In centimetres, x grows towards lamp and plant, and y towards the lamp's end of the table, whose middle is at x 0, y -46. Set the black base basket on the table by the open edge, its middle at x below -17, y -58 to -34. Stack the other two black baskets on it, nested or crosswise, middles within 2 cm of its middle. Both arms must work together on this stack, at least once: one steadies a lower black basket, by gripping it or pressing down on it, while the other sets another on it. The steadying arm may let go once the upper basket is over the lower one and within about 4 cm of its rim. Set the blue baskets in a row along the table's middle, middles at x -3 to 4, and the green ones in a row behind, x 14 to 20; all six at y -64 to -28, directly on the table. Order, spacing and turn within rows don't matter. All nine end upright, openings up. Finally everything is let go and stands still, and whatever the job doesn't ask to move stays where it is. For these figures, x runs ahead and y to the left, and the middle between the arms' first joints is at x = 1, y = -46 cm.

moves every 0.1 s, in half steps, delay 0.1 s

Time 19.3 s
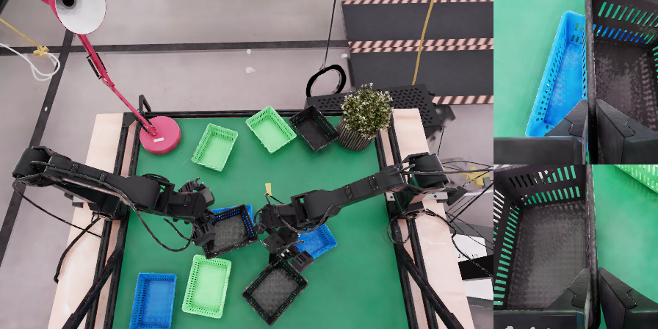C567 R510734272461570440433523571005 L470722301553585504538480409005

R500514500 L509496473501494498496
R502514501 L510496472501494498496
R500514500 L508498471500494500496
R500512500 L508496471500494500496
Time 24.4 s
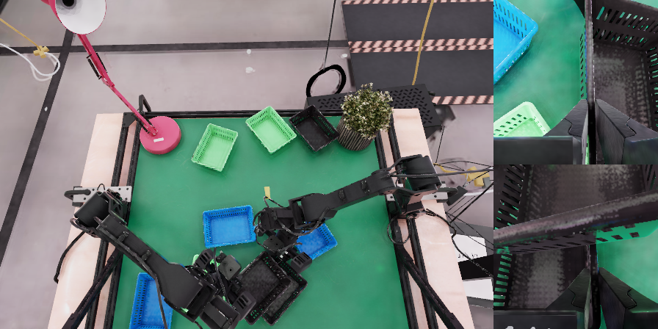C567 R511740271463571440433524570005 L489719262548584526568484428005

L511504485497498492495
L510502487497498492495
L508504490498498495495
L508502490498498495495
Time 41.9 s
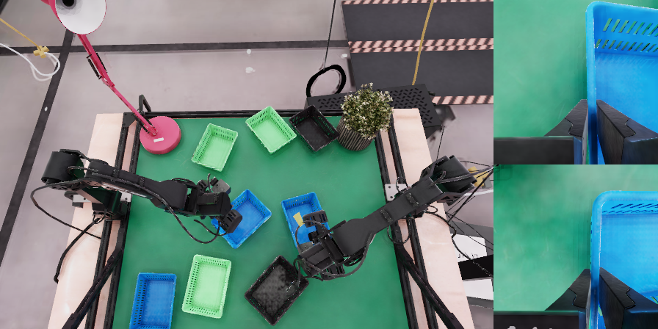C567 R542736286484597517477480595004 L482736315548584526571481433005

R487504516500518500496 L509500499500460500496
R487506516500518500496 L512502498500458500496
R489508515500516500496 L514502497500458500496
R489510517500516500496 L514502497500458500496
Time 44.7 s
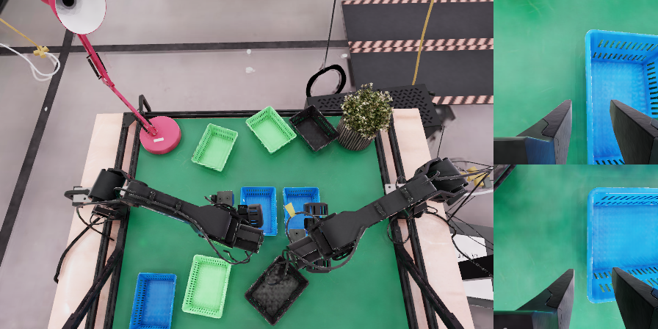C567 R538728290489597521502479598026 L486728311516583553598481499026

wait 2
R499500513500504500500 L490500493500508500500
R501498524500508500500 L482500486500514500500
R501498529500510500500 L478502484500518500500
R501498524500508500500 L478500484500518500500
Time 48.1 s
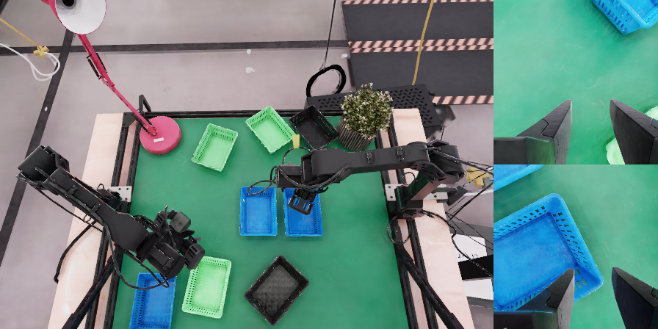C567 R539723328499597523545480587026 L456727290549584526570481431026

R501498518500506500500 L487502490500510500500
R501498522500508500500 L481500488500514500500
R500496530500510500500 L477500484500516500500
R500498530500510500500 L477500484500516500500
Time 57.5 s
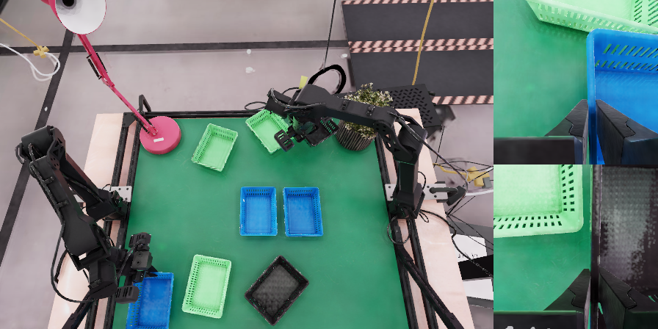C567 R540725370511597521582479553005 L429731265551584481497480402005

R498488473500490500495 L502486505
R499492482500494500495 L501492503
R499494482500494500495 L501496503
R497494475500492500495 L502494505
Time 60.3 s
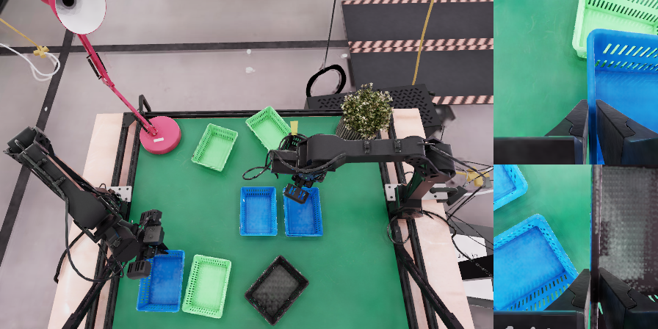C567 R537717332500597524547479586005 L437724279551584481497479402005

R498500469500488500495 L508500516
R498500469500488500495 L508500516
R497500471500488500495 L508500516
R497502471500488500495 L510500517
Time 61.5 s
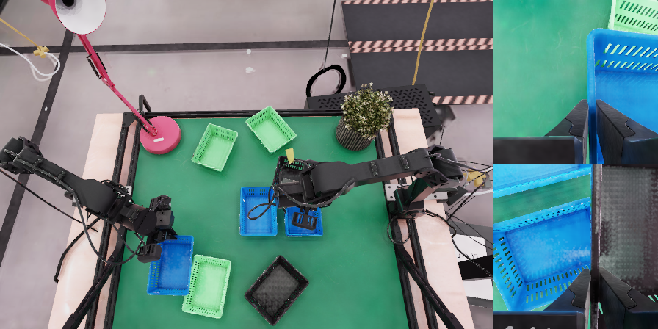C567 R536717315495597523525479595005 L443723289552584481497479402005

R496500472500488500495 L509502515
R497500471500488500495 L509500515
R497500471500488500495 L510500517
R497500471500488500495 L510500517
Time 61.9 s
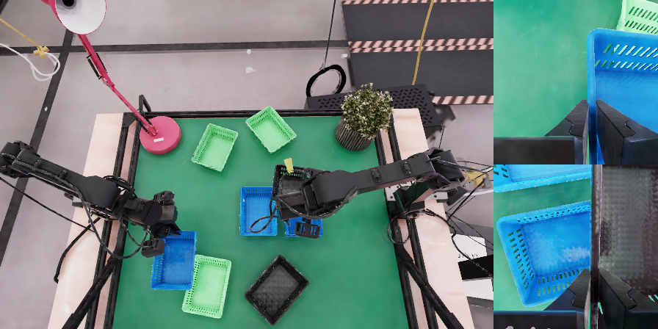C567 R535717310493597523517479596005 L445723292551584481497479402005

R497500471500486500495 L510500517499498502496
R495498470500486500495 L510500517
R497500475500490500495 L508500512
R497500475500490500495 L507502514
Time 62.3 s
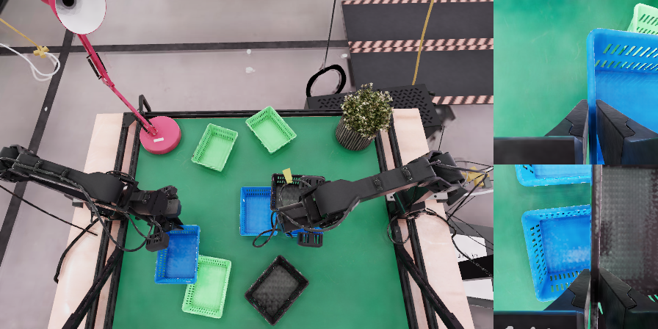C567 R534717304491597522509479597005 L447723296551584481499479402005

R496500472500488500495 L509500515
R495500470500488500495 L510500517
R496500468498486499495 L510500517
R497500471498486499495 L510500517
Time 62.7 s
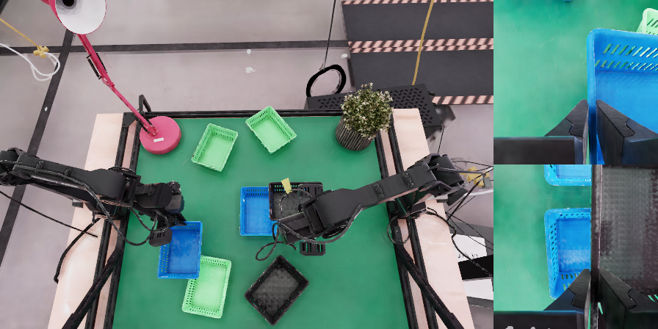C567 R534717298489597521500479598005 L449723300551584481498479402005

R497498471500488500495 L510500517
R497500477500492500495 L508500512
R497500477500490500495 L510500513
R497500475500488500495 L511500515
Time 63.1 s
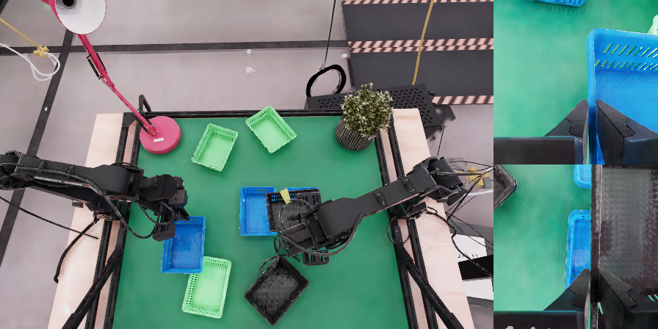C567 R533717293488597520493479598005 L451723302551584481499479402005

R496500468499486502495 L510500517
R495500470500486500495 L511498515
R497500471500486500495 L512500518
R497498471500488500495 L511500520
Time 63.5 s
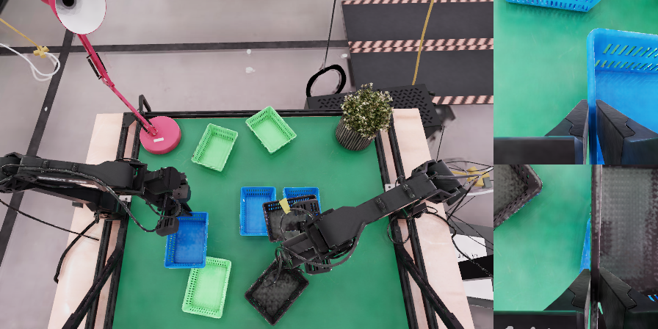C567 R533717287486597518483479596005 L453723306551584481499479402005

R499500478500492500495 L508500512
R496500479500490500495 L506500511
R497500475500488500495 L509502515
R495498470500486500495 L512502518
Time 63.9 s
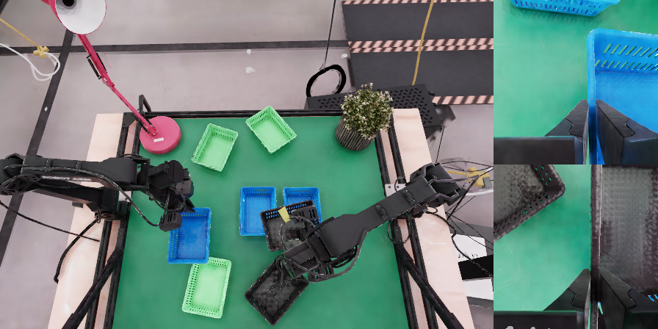C567 R532717282484597517476479595005 L455723309551584481499479402005

R495500470500486500495 L512502518
R494500469500486500495 L510500517
R496500468500486500495 L510500517
R497498481500492500495 L506500511
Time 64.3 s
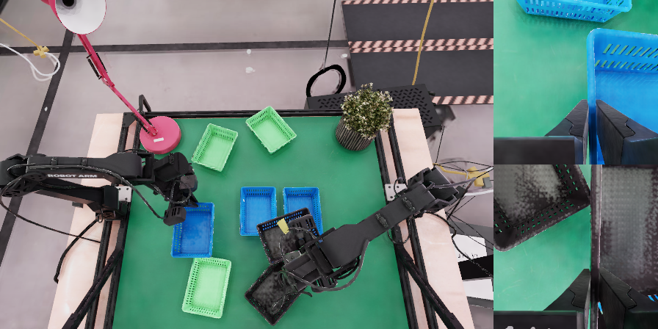C567 R531717276483597516467479592005 L457723313551584481498479402005

R497500481500492500495 L506502511
R497500477500490500495 L509504515
R495500470500486500495 L512504518
R495498470498486499495 L512502518
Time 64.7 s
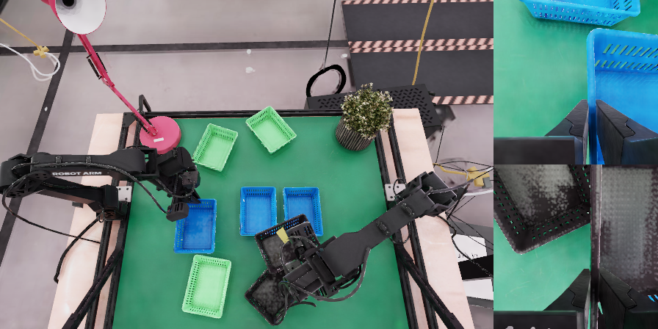C567 R531717272482597515462479590005 L459724316551584481498479402005

R495500470500486500495 L510504517
R495500472500486500495 L510504517
R495500470500486500495 L512504518
R495500470500486500495 L513506516
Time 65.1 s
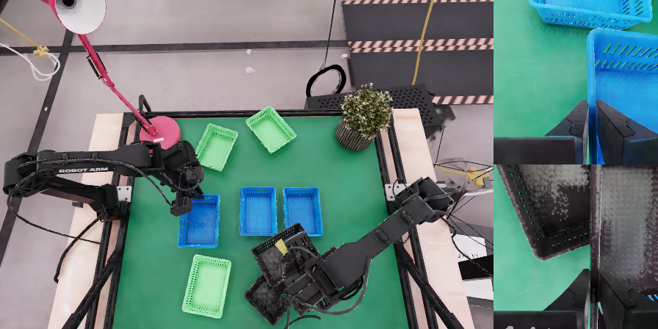C567 R530717267481597513453480586005 L461724319551584481499478402005

R495500470500486500495 L512508518
R493500471500486500495 L510508517
R495500472500486500495 L510508517
R495500472500486500495 L511506515
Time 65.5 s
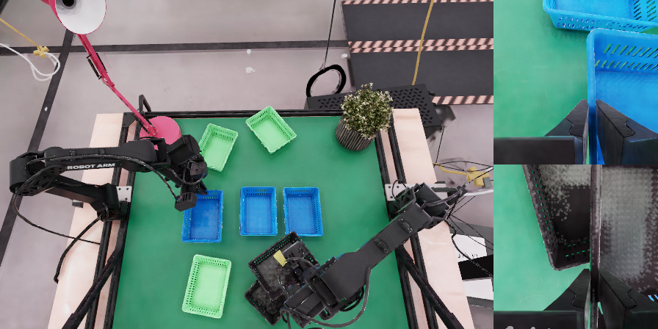C567 R528717260479597510444480581005 L463726323551584481499478402005

R495502472500486500495 L509510515
R495506472500486500495 L507514514
R493506471500486500495 L506516511
R494506469500486500495 L507516509
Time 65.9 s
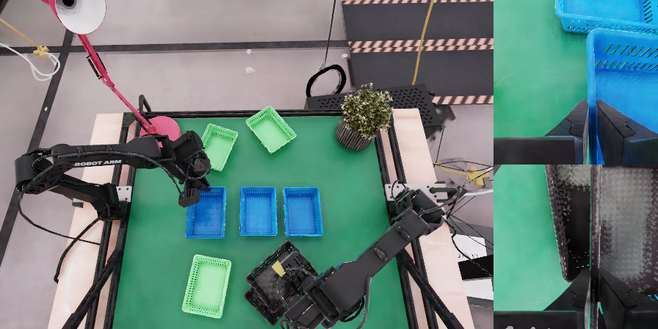C567 R527718255479597508437480575005 L465728326551584481499478402005

R494506469498486499495 L506516511
R497504477500490500495 L505512509
R499510487500494500495 L503518508
R499516491 L505526509
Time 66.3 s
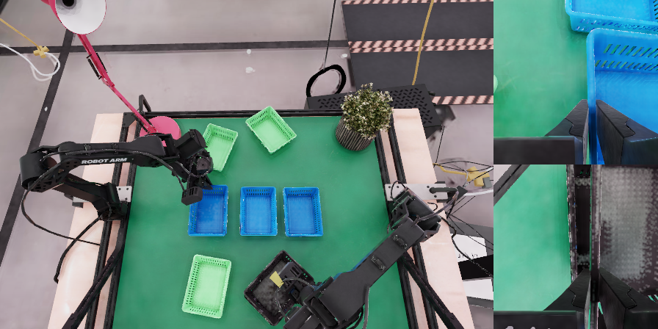C567 R526719250478597506432480570005 L466731328551584481499478402005

R499522493501496498495 L505530509
R499520493 L505528509
R499524497 L502524505
R501528498 L501522503
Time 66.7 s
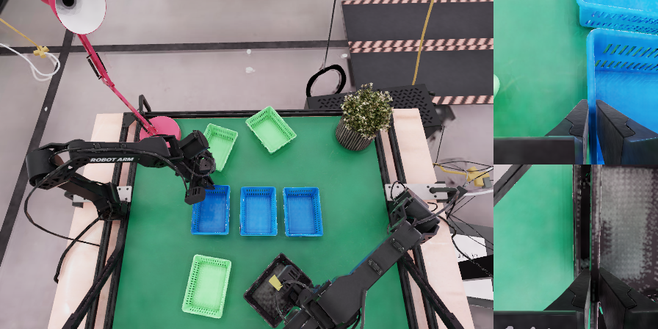C567 R526723249478597506430480569005 L467736330551584481498478402005

R500532500 L500520500
R503522499 L498516499
R500520500 L500514500
R500524500 L500516500
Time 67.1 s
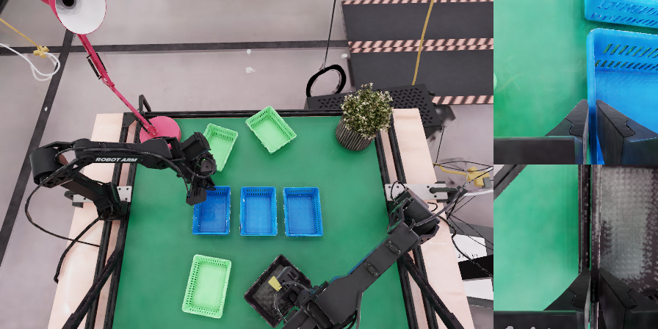C567 R526729249479597506430480569005 L467740330551584481498478402005

R500526500 L499518497
R503514499500498500522 L499510497500498500523
R501504498500498500522 L499506497500498500523
R500500500500500500518 L496502498500500500518
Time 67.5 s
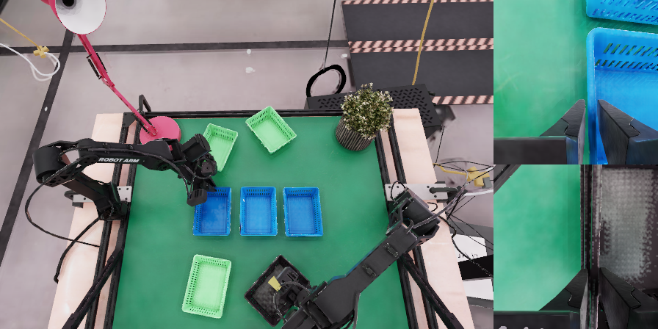C567 R526732249479597506430480568016 L467741330551584481499479402016

R502496501 L498496499
R504490500 L495486502
R503482497 L491476505
R503480497 L491476505
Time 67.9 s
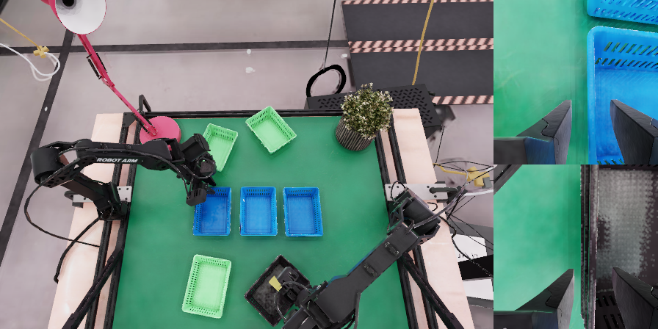C567 R526731249479597506430480568026 L467740331551584481499479402026

R503480497 L490478504
R505480498 L491476505
R505478498 L490472504
R503478499 L489472506
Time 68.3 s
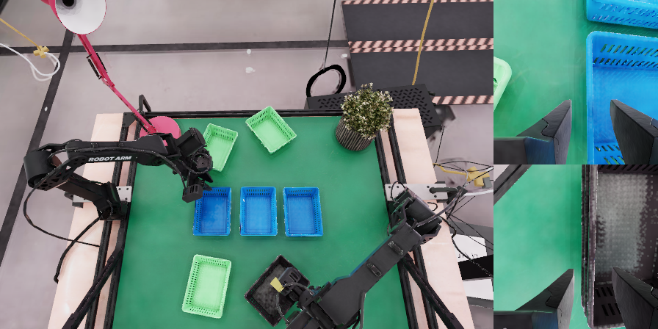C567 R527726249479597506429480568026 L465734332552584481499479402026

R505476498 L489472506
R505476498 L490472504
R505480498 L491476505
R501488498 L497486503
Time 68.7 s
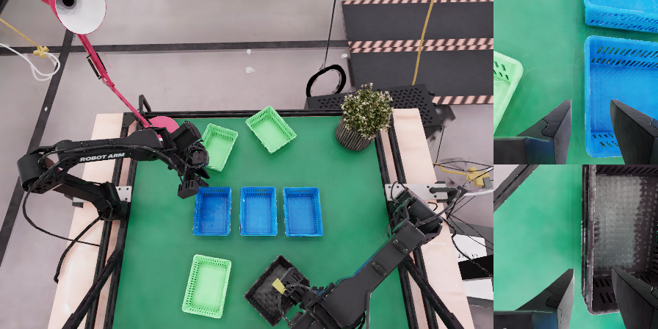C567 R528722248479597506429480568026 L463729333552584481499478402026

hold
hold
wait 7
R501502513 L500500494
R500504526 L499500491
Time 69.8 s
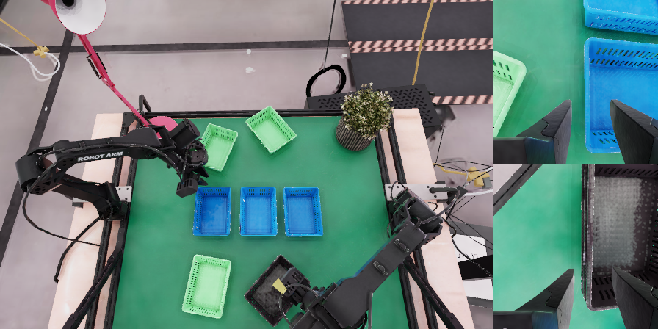C567 R528721249479597506430480568026 L462728333552584481499479402026

R500502530500502500500 L499500487
R501502529 L501500487
R502502527 L500500489500502500500
R502502527 L499498491
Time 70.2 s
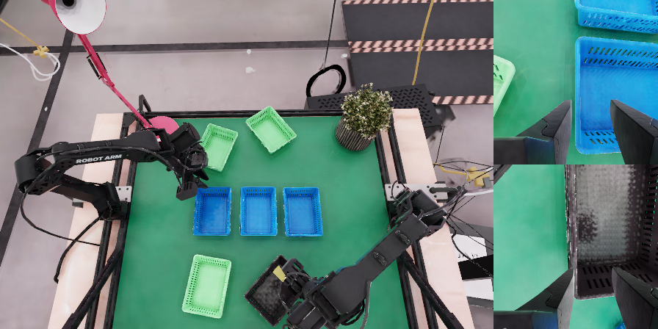C567 R528722255478597507431480569026 L463728331551584481498478402026

R501502529 L499500491
R498502530498502499500 L499500491
R498502530 L499500491
R501500529 L499498491
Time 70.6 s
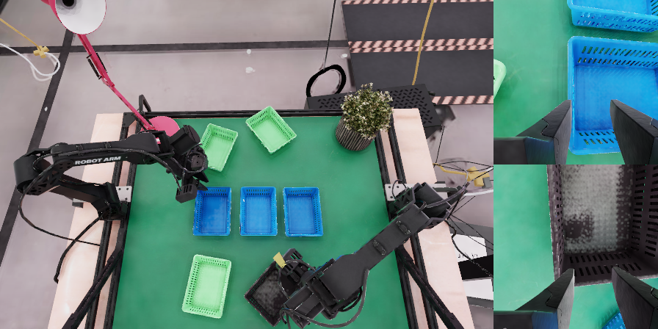C567 R528722260479597506431480570026 L462728329551584480497479402026

R501502529499502502500 L499500491
R501502529 L499500491
R501502529 L501500492500502500500
R501502529 L500498489
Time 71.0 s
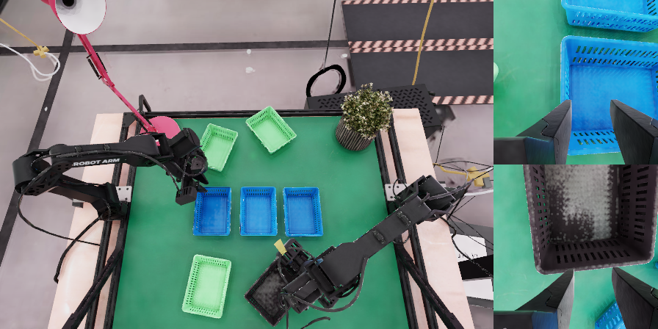C567 R528722266478597506432480571026 L462728327551584480497479402026

R501502529 L501498487
R501502529500502500500 L502498486
R500502530 L500500485
R500502530 L500500485500502500500
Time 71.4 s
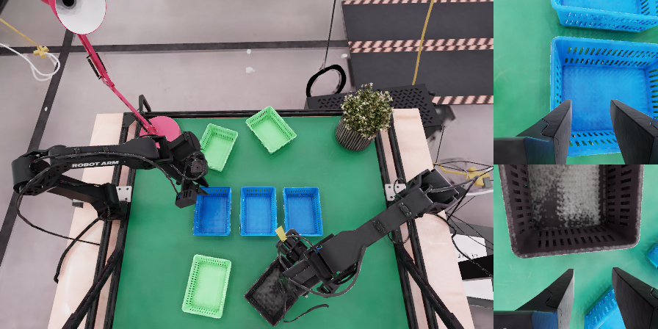C567 R528723272478597506433480571026 L463728325551584480497479402026

R501502529 L500500485
R501500529 L500498485
R501502529500502500500 L500500485
R499500528 L500500485500502500500
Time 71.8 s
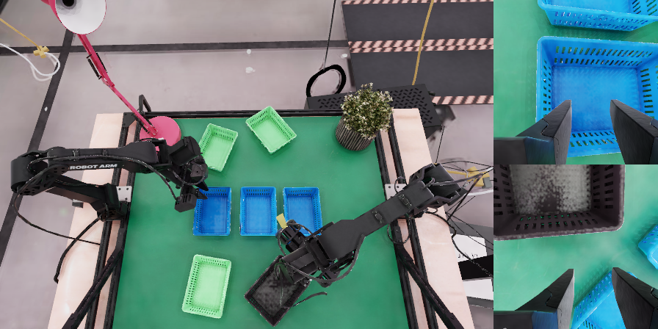C567 R528723278478597506433480572026 L463728322551584479496478402026

R501502529 L500500485
R501500529 L499498487
R501502529500502500500 L501498487
R500502530 L500500485
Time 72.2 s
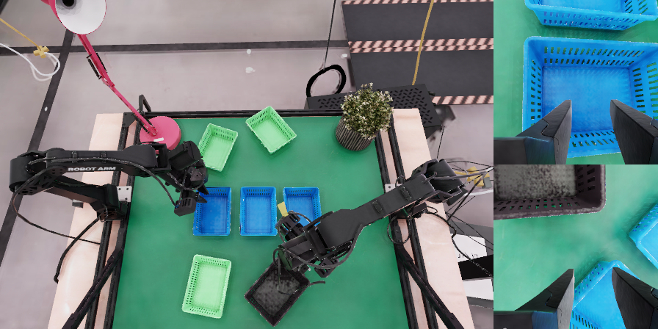C567 R528723284478597507434480572026 L463728319551584479495479402026

R500502530 L500500485502502501500
R501502529 L500500485
R501502529500502500500 L502498486
R499502528 L502498486
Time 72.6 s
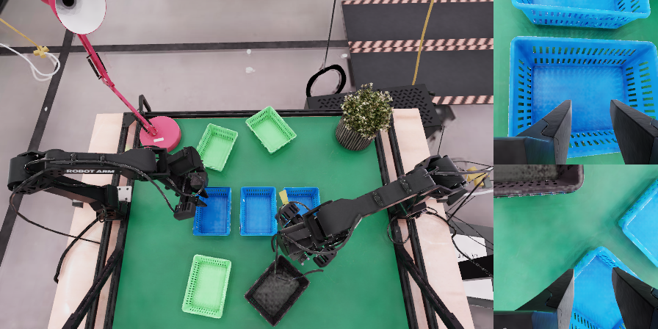C567 R528724290479597507435480573026 L463728316550584479494479402026

R499500528 L500498485498502499500
R501502529 L500498485
R501502529500502500500 L499500487
R501502529 L500500485
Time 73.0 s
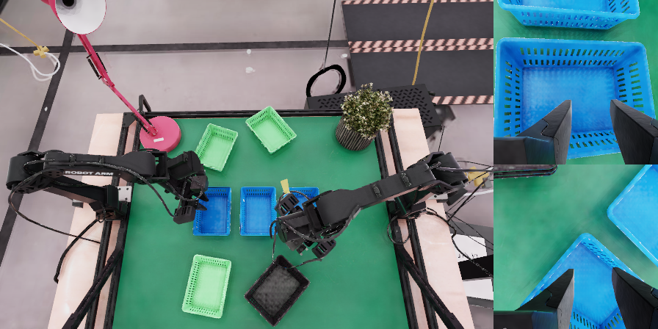C567 R528724296479597507435481574026 L463727313550584478493479403026

R501502529 L500500485500502500500
R500502530 L500500485
R500500530 L500500485
R501500529497502501500 L502500486
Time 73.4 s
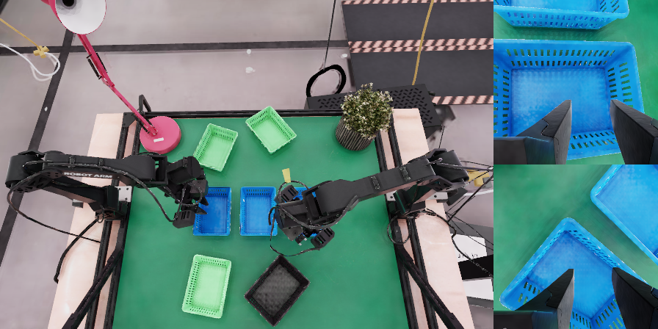C567 R528724302479597507436481575026 L463728310550584478492479403026

R499502528 L500498485
R499502528 L500498485500502500500
R501502529 L502498486
R501500529500502500500 L502498486
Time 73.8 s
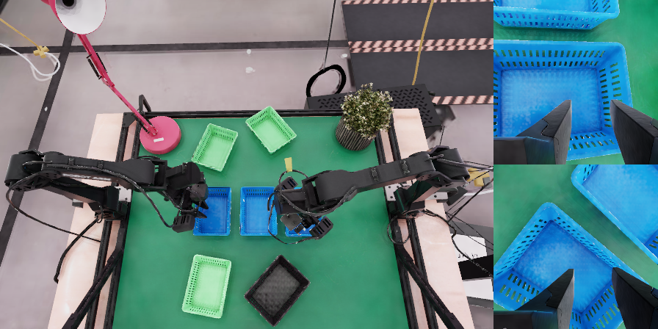C567 R528724307479598506437481575026 L463727307550584477491479403026

R501500529 L500498485
R501500529 L502498486500502500500
R500502530 L502498486
R501502529 L500498485
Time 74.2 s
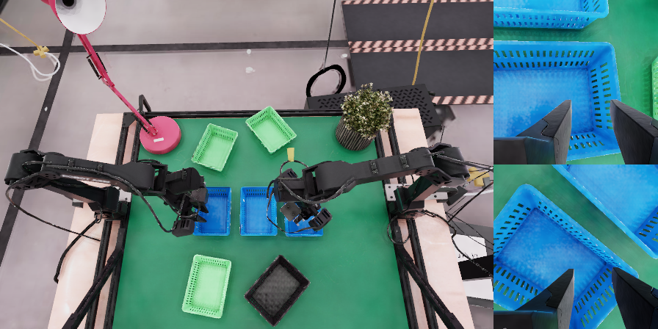C567 R529725314479598506438482576026 L463727304549584477490479403026

R501502529500502500500 L500500485
R499500528 L500500485
R499500528 L500500485
R500502530 L502498486500502500500
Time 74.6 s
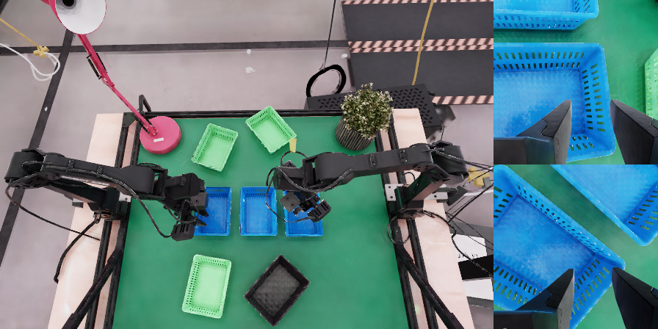C567 R529725320479598506439482577026 L463727301549584477490479403026

R500502530 L502498486
R500502530500502500500 L502498486
R501502529 L500498485
R498500530 L500500485500502500500
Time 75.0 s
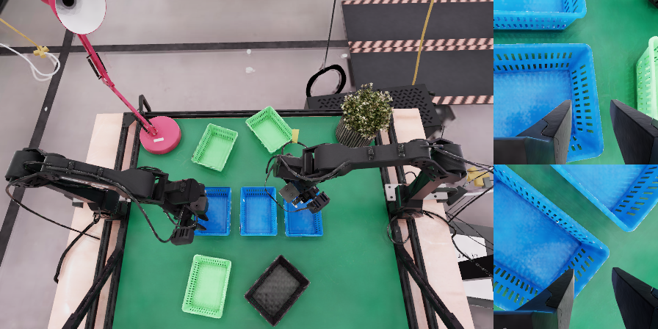C567 R529725325479598506439482577026 L463727298549584476489479403026

R499502528 L502500486
R499500528500502500500 L502500486
R498502530 L502498486
R498500530 L502498486
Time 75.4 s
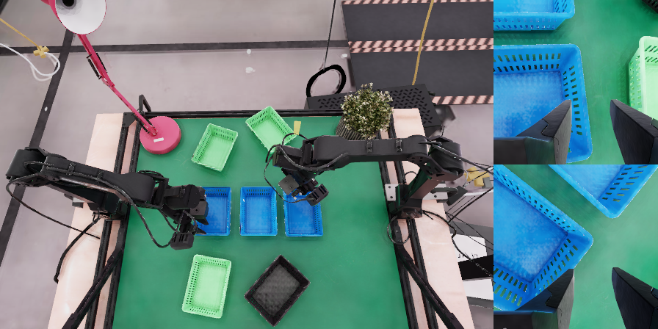C567 R529726331479598507440482578026 L463727295549584475488479403026

R501500529 L502498486500502500500
R500500530500502500500 L502498486
R499500528 L502498486
R499502528 L500498485
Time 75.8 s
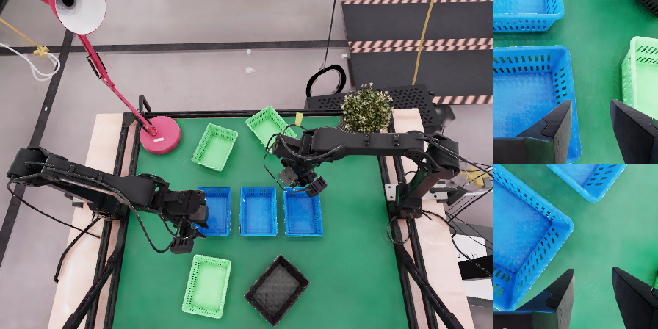C567 R529726337479598507441482579026 L463727292548584475487479403026

R499500528 L499498487
R500502530500502500500 L502498486500502500500
R498500530 L502498486
R498500530 L502500486
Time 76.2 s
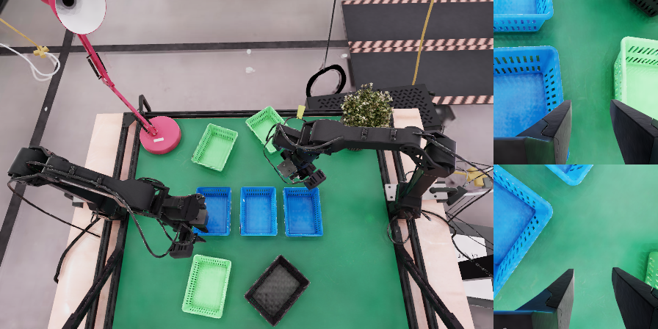C567 R529726343479598507442482579026 L463726289548584475486479403026

R498500530 L500500485
R500502530499502502500 L500500485500502500500
R501502529 L502498486
R499500528 L503498488
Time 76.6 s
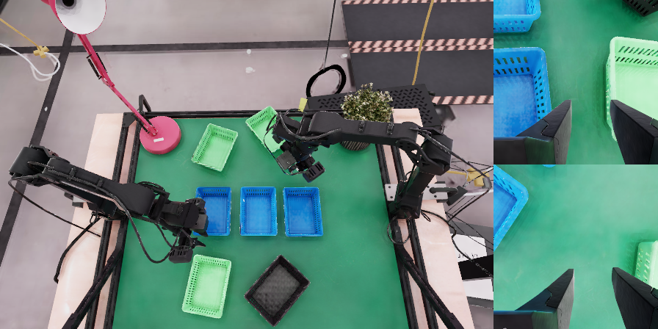C567 R529727349479598507443482580026 L463726286548584474485479403026

R498500530 L500498489
R498500530 L501500492
R500500530500502500500 L501498492
R500500526 L501498492
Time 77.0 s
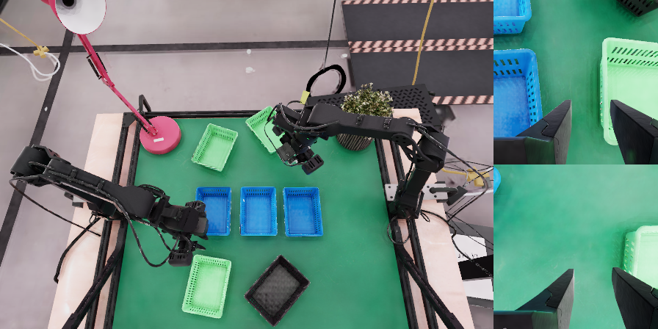C567 R529727356479597507443482580026 L464726284548584474485479403026

R501500524 L501498492
R499500523 L499500491500502500500
R500500522 L500500494
R499500519 L500500496
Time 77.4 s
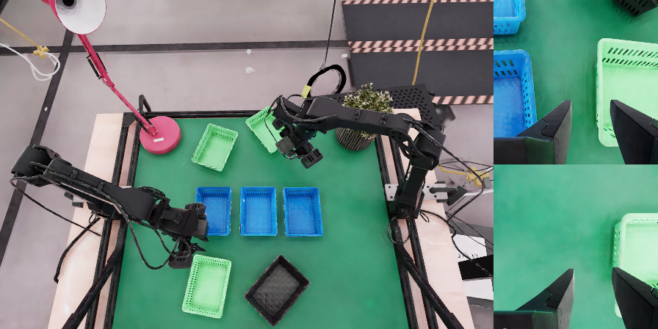C567 R529727360479598507444482581026 L464726283548584474484479403026

R498498514500502500500 L500498496
R499500513 L502498494
R499500513 L502498494
R502500512 L500500494
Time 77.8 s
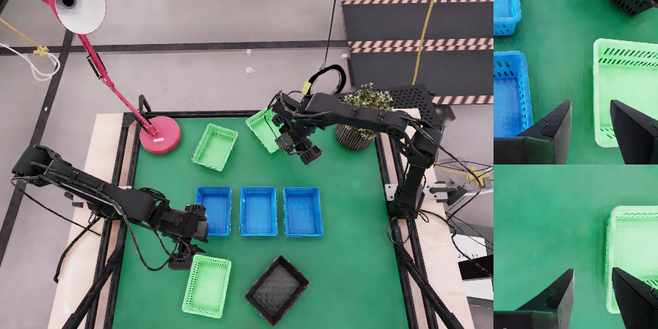C567 R529727363479598507444482581026 L464726282548584474484479403026

R500498511 L500500494
R498500510 L500500496
R498500510 L502498496
R500500511 L502498496
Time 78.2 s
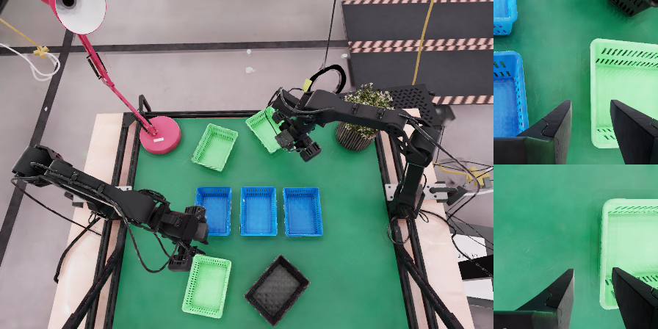C567 R529727365479598507444482581026 L464726281548584474484479403026

R500502511 L500498496
R500500511 L500500496500502500500
R501500509 L500500496
R499498508 L500500496
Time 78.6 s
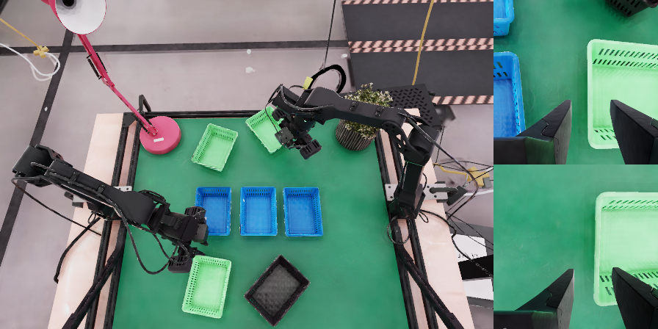C567 R529727367479598507444482581026 L464726280548584474484479403026

R498500510500502500500 L502498496
R500500511 L502498494
R499500508 L502498496
hold
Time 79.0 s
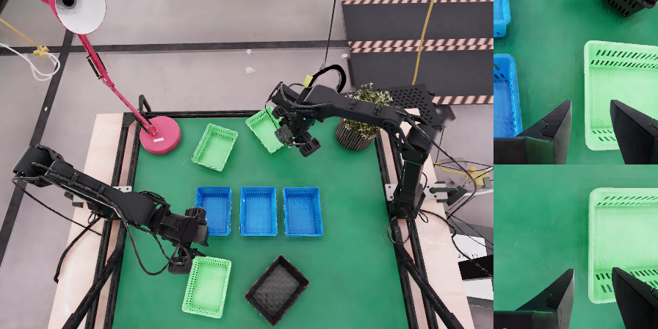C567 R529727369479598507445483582026 L464726279548584474483479404026

hold
hold
hold
R496510500 L504510495
R492520499 L508522492
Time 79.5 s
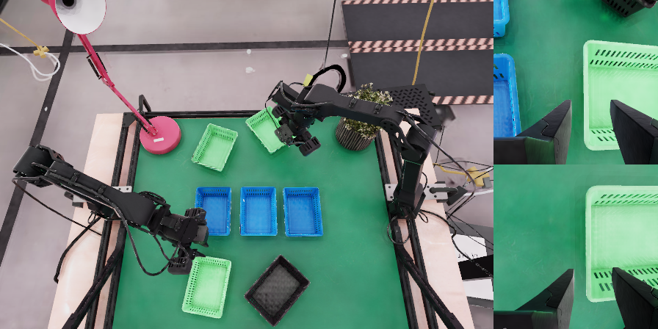C567 R529728369479598507445482582026 L464726279548584474483479404026

R491522496500498500500 L507524494
R494520500 L505526493
R496524500 L507528494
R495526502 L507530494
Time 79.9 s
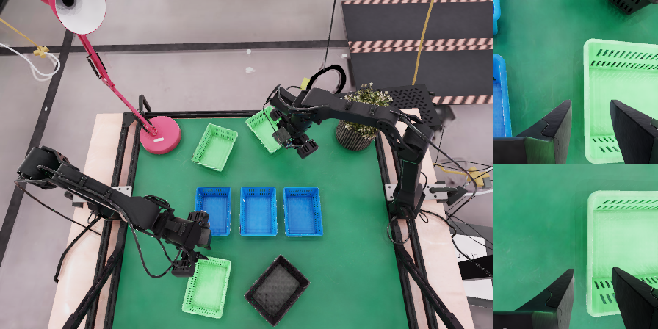C567 R527732369479598507444482581026 L466732278548584474483479404026

R493526501 L508528492
R493526501 L508528492
R496522500502498501500 L507522494
R495522502 L507522494
